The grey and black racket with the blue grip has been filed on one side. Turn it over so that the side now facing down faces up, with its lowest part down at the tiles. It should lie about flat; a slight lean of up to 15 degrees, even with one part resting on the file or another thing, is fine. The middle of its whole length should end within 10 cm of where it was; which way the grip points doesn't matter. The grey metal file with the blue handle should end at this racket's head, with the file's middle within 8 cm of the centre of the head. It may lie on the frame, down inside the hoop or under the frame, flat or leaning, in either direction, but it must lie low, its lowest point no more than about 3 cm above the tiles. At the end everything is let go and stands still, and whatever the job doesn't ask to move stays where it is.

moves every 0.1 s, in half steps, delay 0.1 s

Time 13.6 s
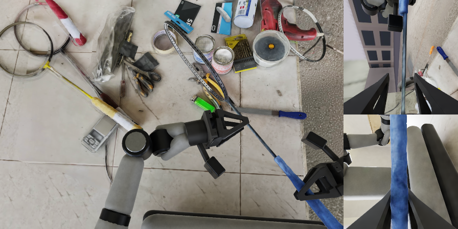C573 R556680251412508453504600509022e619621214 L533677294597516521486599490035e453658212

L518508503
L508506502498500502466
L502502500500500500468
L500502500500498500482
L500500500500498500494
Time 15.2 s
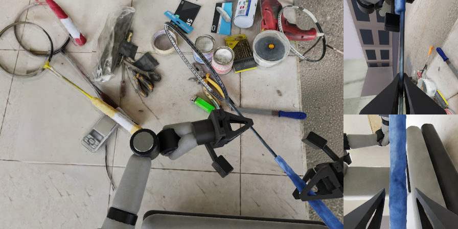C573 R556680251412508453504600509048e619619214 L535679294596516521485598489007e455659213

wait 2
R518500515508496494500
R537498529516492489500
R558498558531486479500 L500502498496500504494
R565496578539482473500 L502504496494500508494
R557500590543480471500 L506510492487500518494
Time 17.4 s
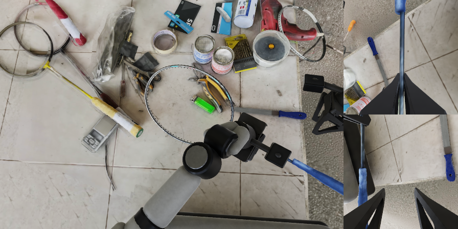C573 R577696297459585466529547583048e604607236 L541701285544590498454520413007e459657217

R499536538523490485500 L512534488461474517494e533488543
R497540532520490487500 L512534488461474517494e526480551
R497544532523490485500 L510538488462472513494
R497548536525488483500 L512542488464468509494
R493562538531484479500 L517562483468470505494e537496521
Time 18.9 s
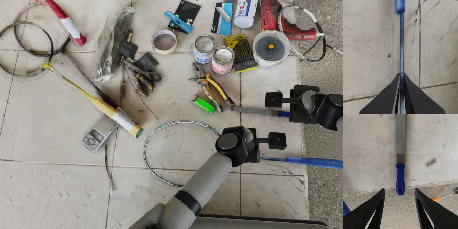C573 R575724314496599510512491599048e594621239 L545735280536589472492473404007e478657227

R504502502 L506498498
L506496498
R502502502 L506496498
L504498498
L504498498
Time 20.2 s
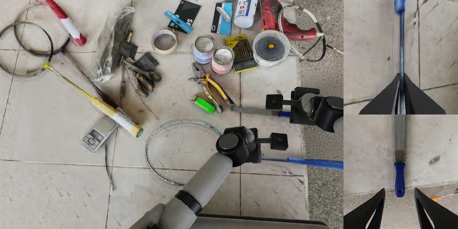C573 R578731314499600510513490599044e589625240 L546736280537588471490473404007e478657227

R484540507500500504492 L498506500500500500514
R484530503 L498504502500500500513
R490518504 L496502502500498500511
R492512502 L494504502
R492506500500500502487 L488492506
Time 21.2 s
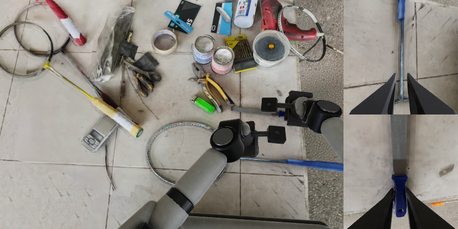C573 R576738315498599510514490599020e580629243 L540722284539588473491474404018e469654227

R498498502500500500481 L412414511e405450519
L400418513
R512488496 L394426507
R524476495 L392432502
R534448491 L388440498e406426497
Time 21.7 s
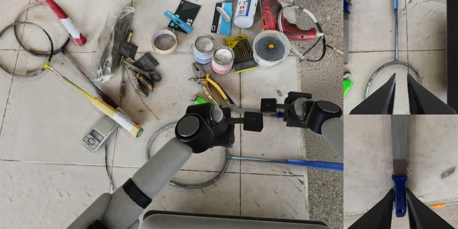C573 R575738313496600509513492599020e584627241 L520701287539588473490475404018e449643228

R542422493 L384442498e406414497
R506400488 L376444506502500506500
R479394479 L380446502
R437410470e547452482 L382454490
R415428467e522472491 L381464480494500504500e433408470
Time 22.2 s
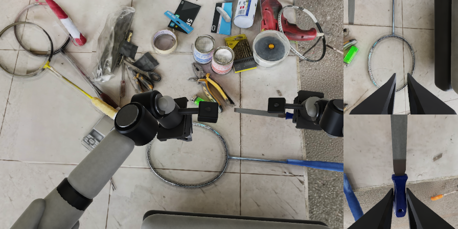C573 R572717308498599510514490599020e598617238 L492686288538589474490476403018e430627224

R401454461 L395474481494500504500e447406476
R393470457 L404474495
R389482462 L432480502
R373490464 L454490497
R371506462 L476504491e492472496
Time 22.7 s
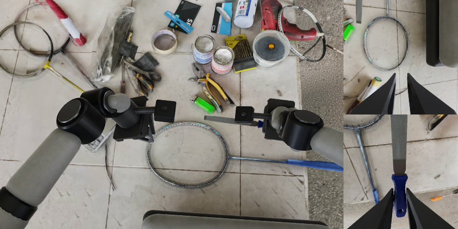C573 R547710299499599511515489598020e594617239 L474679286537589472490474404018e421612220

R373518456 L490506492e498478502
R375532454 L494500498
R381538460 L496496504
R391552462
R393558464
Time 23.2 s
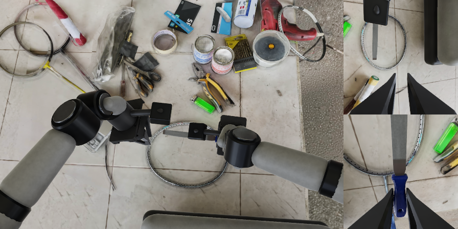C573 R519718290498599510514490599020e577628241 L473680285537588471490473404018e420609219

R409564469
R423564473e423548479 Le502482504
R449558482 Le502482506
R461552483
R478536495 L500496504
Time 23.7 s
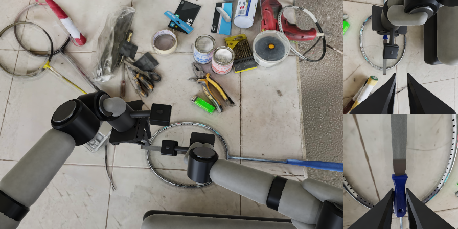C573 R504734283499600509513491599020e561639238 L472680285537588471490473404018e420607220

R486526502
R490514504
R494510504
R496502504
R498500504 Le502488504
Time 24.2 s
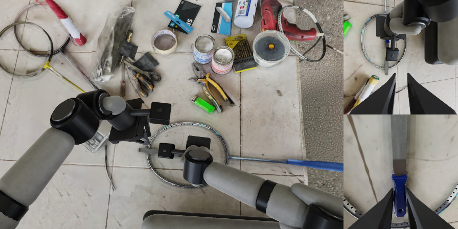C573 R502738283498600509513491599020e556640237 L473680285537588471490473404018e420607220

Le502490504
hold
L500496504
R500498504
hold
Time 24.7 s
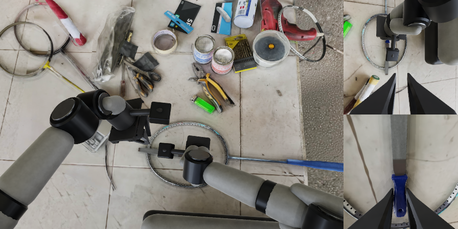C573 R502738283498600510513491599020e556640237 L473680285537588471490473404018e421606220

hold
hold
hold
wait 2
R500500500500500502514
R500500500500500502511
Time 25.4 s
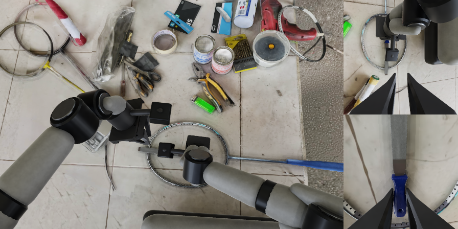C573 R502738284498599510513490599020e556640237 L473680285537588471490473404018e421606220

R500500500500500500510
hold
hold
hold
R502486496
R502472496
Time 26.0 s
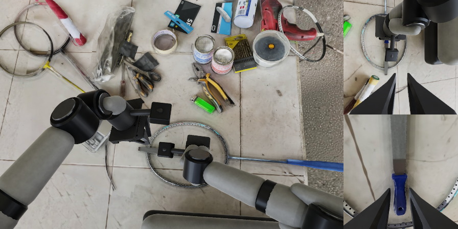C573 R501737284497599510514490599030e558640237 L473680285537588471490473404018e421606220

R506444494
R516424491
R520428493
R524446495
R520476493
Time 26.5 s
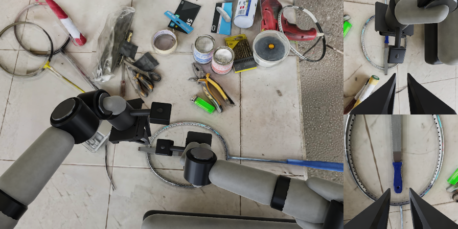C573 R503721283497599512514489598030e565637239 L473680285537588471490473404018e421606220

R510496490
R504504490
R500504490
R500504490
R500504490
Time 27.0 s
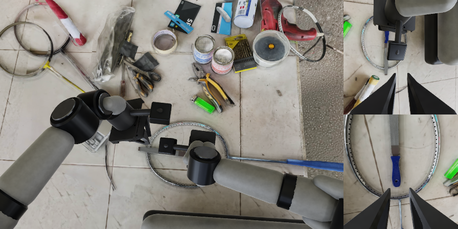C573 R504720283497599512514489598030e567635240 L473680285537588471490473404018e421606220

R500502494
hold
hold
hold
hold
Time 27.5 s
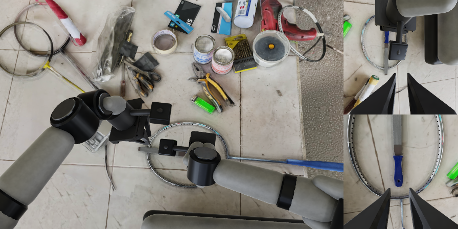C573 R504720282497599511514490599030e567635240 L473680285537588471490473404018e421606220

hold
hold
hold
hold
hold
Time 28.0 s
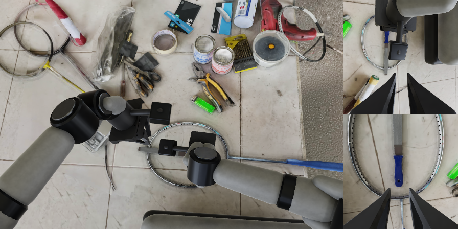C573 R504720282497599511514490599030e567635240 L473680285537588471490473404018e421606220

hold
hold
hold
hold
hold
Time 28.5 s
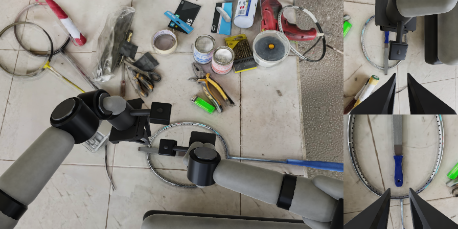C573 R504720282498599511514490599030e567635240 L473680285537588471490473404018e421606220

done
